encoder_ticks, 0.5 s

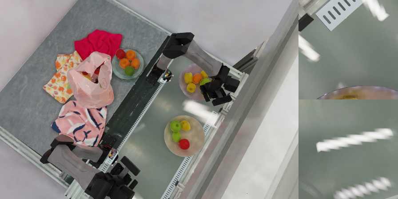R joints 2 63 72 -84 4 -82, 193 -353 202, 25 -5 -97, 96 -10 26, 74. L joints 6 98 74 -54 13 46, 325 333 74, 23 -20 -95, -66 -75 -1, 61. Camera 170 -58 1053, -10 16 -98, 84 55 0
2070,2770,2869,1094,2089,1114,74,2116,3158,2885,1437,2193,2570,61

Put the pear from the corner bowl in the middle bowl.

2070,2770,2869,1094,2089,1114,74,2220,3015,2945,1279,2210,2670,60
